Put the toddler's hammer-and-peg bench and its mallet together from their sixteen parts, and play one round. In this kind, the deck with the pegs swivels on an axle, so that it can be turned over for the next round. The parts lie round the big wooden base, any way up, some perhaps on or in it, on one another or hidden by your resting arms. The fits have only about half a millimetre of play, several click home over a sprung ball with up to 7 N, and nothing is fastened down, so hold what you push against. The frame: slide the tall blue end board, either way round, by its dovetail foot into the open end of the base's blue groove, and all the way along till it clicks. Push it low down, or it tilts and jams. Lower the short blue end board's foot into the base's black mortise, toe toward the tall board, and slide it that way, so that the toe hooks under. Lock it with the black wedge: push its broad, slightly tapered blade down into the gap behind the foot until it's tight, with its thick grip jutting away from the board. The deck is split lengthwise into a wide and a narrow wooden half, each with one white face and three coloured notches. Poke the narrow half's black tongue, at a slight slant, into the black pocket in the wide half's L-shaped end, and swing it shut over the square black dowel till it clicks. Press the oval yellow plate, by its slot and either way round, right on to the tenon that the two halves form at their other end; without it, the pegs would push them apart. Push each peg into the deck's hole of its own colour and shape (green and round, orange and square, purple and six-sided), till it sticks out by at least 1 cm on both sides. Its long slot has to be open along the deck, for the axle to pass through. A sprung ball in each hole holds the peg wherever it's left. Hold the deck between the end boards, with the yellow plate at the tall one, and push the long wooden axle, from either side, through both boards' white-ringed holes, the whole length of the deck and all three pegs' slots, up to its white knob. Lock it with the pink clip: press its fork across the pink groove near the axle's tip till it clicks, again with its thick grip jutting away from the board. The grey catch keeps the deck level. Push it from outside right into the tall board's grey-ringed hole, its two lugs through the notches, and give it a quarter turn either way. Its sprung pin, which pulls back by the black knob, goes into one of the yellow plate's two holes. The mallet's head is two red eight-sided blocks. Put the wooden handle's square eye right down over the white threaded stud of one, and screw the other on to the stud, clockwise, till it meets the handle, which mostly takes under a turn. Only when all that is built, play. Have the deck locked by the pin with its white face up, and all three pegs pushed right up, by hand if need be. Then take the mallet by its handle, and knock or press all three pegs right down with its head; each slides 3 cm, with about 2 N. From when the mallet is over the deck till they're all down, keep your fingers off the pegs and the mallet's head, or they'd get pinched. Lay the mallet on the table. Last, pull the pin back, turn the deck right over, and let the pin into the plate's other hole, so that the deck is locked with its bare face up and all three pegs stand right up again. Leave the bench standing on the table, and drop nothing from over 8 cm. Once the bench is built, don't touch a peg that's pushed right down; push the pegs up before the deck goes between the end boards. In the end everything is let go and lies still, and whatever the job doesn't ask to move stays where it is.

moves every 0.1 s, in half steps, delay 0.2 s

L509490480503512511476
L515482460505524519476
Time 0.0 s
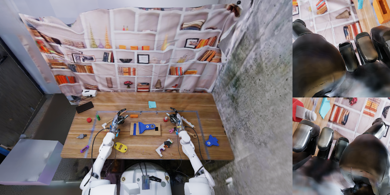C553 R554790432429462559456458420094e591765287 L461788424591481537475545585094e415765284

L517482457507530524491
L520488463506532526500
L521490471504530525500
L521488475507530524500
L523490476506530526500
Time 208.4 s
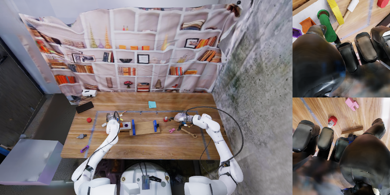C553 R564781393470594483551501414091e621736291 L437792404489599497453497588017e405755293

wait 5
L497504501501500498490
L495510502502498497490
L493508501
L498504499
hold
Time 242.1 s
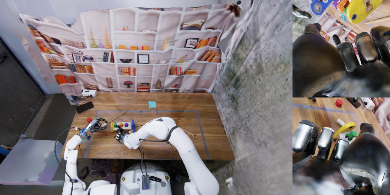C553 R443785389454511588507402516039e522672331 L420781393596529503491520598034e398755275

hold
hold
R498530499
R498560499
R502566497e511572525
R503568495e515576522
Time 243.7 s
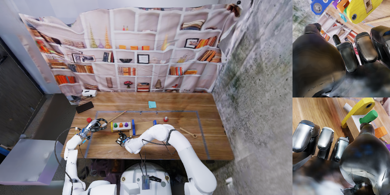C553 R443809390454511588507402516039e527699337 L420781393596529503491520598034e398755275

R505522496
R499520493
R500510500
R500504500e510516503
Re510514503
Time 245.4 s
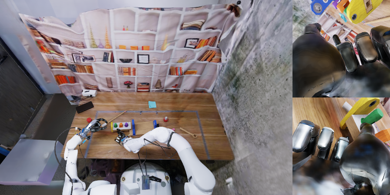C553 R439813396454509588508401514039e530710337 L420781393596529503491520598034e398755275

R494502510
R491502511e506522497
R490502513e506524497
R499506511
R500504504500502500461
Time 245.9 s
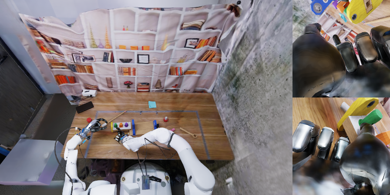C553 R437813399454509588508401514039e531714337 L420781393596529503491520598034e398755275

R501500503500500500461
R500500500500500500475
R500500500500500500475
R500500500500500500475
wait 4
L487518511498492512508
L477538521495484525508
R497480498 L472544526494480531505
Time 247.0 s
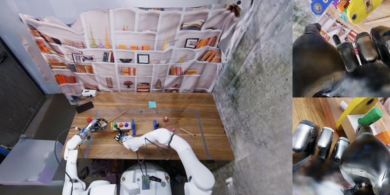C553 R437813400454509588508401515027e532714337 L419783394595532505488521597038e397755274

R493460496 L473544524494482531500
R491442479503498495490 L474544522494482531500
R493434464505498491490 L475546525496482532500
R492440445503498490490e498458508 L478544522495482529500
R489444437503496490490e497466505 L481542522494484527500
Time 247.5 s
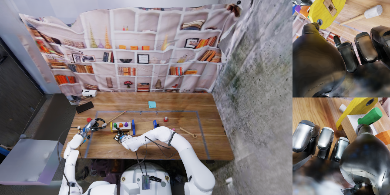C553 R438806395455512589504401515027e532709338 L411795401580558518465518592041e395753269

R491462454 L489528515496490519500
R500464454 L492524514497490517500
R511462447501498498490 L486530517497488521500
R511462444 L487530516496488519500
R515458449 L489530516496488519500
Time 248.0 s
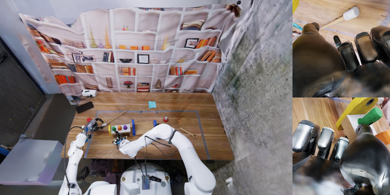C553 R439798381455514588498401515027e532703339 L406804406564573525451513586041e395753268

R526458450502496501490 L486532522497488521500
R527462451 L491528520496488519500
R542470478e540488515 L494526519496488519500
R559478501 L491526520496490519500
R574484516 L491530520496490519500
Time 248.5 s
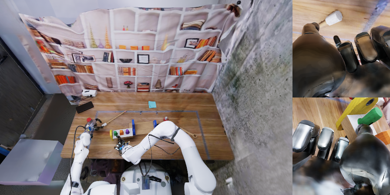C553 R446791369453514587497401515027e537698342 L401812410546584529439506579041e397755270

R549488511 L497518514499492511500
R549486511 L503508506
R559484513e541464509
R574486519e551454508
R546486516
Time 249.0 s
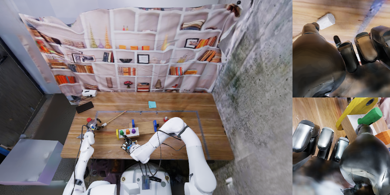C553 R461789371453515587497401515027e549694345 L400816412538588530435502576041e399756272

R549486516
R559488513
R577488518
R550488514e529464498
R550488512e525460496
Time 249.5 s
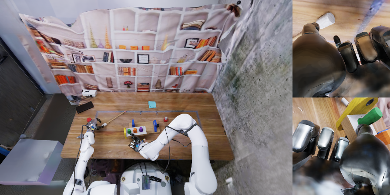C553 R475788374453514587497401515027e560687346 L400816413538588530435502576042e399756273

R556484515
R578486521
R553490516
R547490526
R549486539503502502490
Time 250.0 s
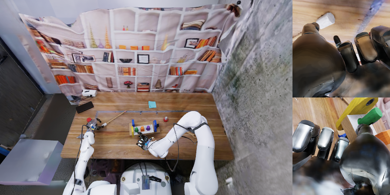C553 R490786376453514587497401515027e569679345 L400816413538588530435502576042e399756273

R555486545
R538488555e516464488
R518488570502502501490e503466490
R513484567
R504488562503504499490
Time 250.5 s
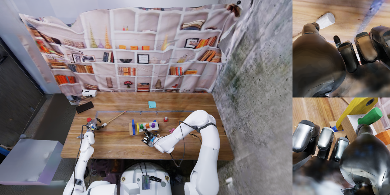C553 R498785386454514588498401515027e575673343 L400816413538588530435502576042e399756273

R497496555
R493492553
R484498537
R480504523
R474508513
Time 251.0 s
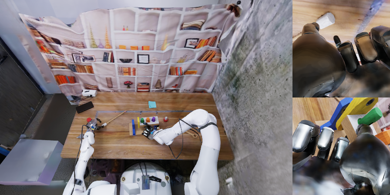C553 R498785397456514589498401515027e574671342 L400816413538588530435502576042e399756273

R479504509
R484504507
R485506506
R485508503
R486508501
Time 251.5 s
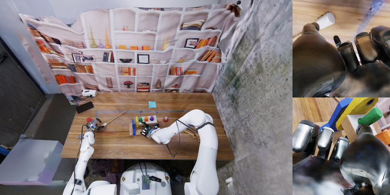C553 R494787399456514589498401515027e571674343 L400816413538588530435502576042e399756273

R486504504
R491500504
R494496506
R497494505
R497494505
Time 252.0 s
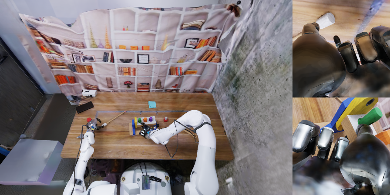C553 R492789399456514589498401515027e570676344 L400816413538588530435502576042e399756273

R496494503
R496494503
R496494503
R496496503
R499496502
R499498502
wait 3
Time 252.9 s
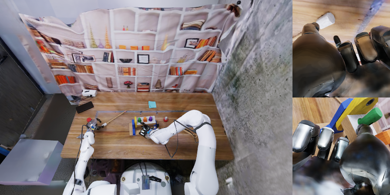C553 R492789399456514589498401514027e569676344 L400816413538588530435502576042e399756273

R497504501502502501490
R493510501
R491514500
R495512497
R500506500
R501504498
hold
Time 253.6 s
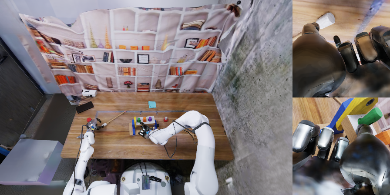C553 R491790400456512589499401513027e568678345 L400816413538588530435502576042e399756273

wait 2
R499504497
R499506497
R497508498
R497508498
R497508498
R498508499
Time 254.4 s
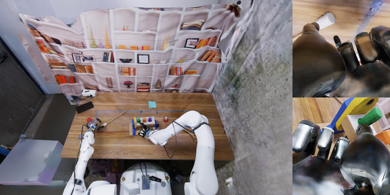C553 R490792399456513589499401513027e568679345 L400816413538588530435502576042e399756273

R500510500
R500510500
R500512500
R500514500
R500516500
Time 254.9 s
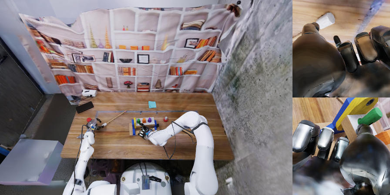C553 R490794399457513589499401514027e567681345 L400816413538588530435502576042e399756273

R501516498
R501512498
R501512498
R502514501
R502514501
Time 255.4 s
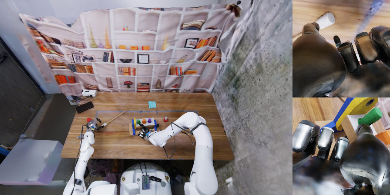C553 R490797399457513589499401513027e567684346 L400816413538588530435502576042e399756273

R501516498
R501516498
R501514498
R500514500
R500516500
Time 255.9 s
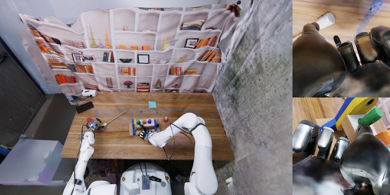C553 R490800399457513589499401513027e566686346 L400816413538588530435502576042e399756273

R503512499
R501512498
R501512498
R501508498
R501504498
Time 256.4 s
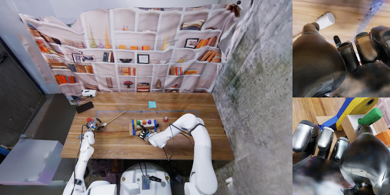C553 R490802399457512589499401513027e566688346 L400816413538588530435502576042e399756273

hold
hold
L508516507
L513528510499502502500
L517532510
L514524508
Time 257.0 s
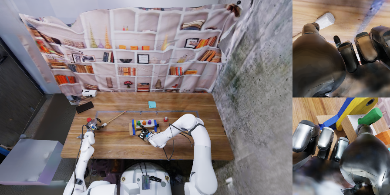C553 R490803399456513589499401513027e566689346 L401818413537588530435502576042e400757274

L511520509
L510518506
L507512504
L505510503
L506512506
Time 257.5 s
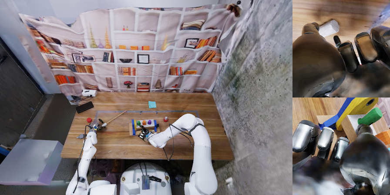C553 R490803399456513589499401513027e566689346 L403823415537588529436502577042e402758277

L509514505
L507512504
L503506502500500500482
L502502501500500500482
L502502501500500500492
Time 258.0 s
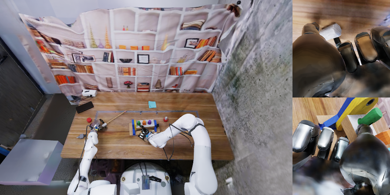C553 R490803399456513589499401513027e566689346 L404825416537588529436502577034e403759278

hold
L501502498500500500475
L500502500501500498475
L500502500500500500482
L498502499500500500482
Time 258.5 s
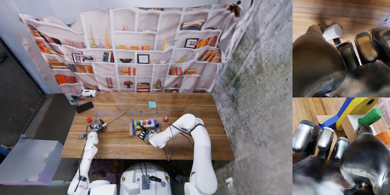C553 R490803399456513589499401513027e566689346 L404825416537588530436501577020e403759278

L498500499500500500482
L501500498
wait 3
L500476500
L500452500
L496438486502514501490
L492440468502526501490
L486452455500532500490
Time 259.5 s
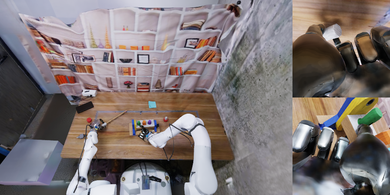C553 R490803399456513589499401513027e566689346 L406819415539588528439502579020e400756276

L487458454500532500490
L485470453502532501490
L483478452502532501490
L483494452500530500490
L483500461500524500490
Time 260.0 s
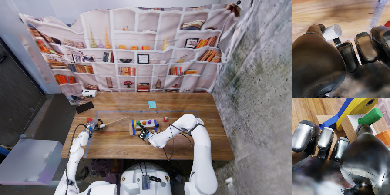C553 R490803399456513589499401513027e566689346 L405810403547587516464502593020e391748271

L487504470500518500490
L494504478500516500490
L495504484500512500490
L495504488500510500490
L495504488502510501490
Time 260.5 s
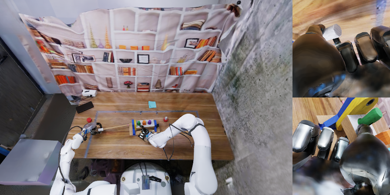C553 R490803399456513589499401513027e566689346 L403810395549587508481502598020e388744273

L494504490502510501490
L496502491502508501490
L497502494501506498490
hold
hold
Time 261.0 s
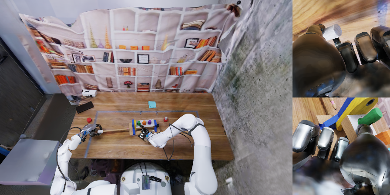C553 R490803399456513589499401513027e566689346 L402812392550587504489501599020e388743276

L501496503
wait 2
L502484508
L506472515501498503490
R500500500501502498490 L504466518
L502472513
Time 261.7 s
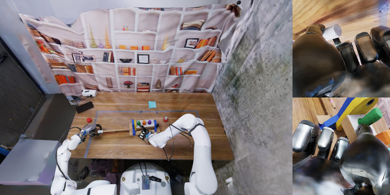C553 R490803399456513589499401513027e565689346 L403810393550587505488502599020e388743277

L501482507
L503488506
L508488507
L509492505
L509492505
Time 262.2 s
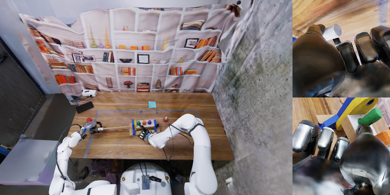C553 R490803399457513589498401513027e565689346 L404805395549587505488501599020e387742276

L509492505
L504494500
hold
hold
hold
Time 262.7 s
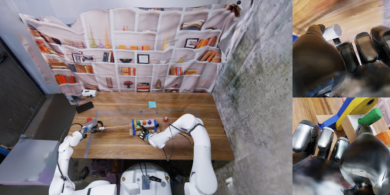C553 R490803399457513590498401513027e565689346 L406804396549587505488501599020e387742275

hold
hold
L499500502500496500490
L501502503
hold
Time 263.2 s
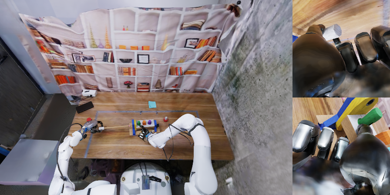C553 R490803399457513590498401513027e565689346 L406804396549587505487501599020e387741275

hold
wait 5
L504500500
L509500500
L513500501
L513500501
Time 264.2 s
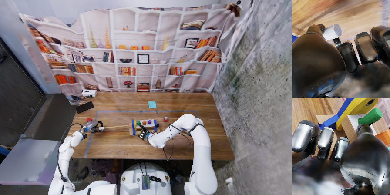C553 R490803399457513590498401513027e565689346 L407804396549587506486501599020e387742274

L512500502
L512500502
L516500500
L500500500
L500500500500500500490
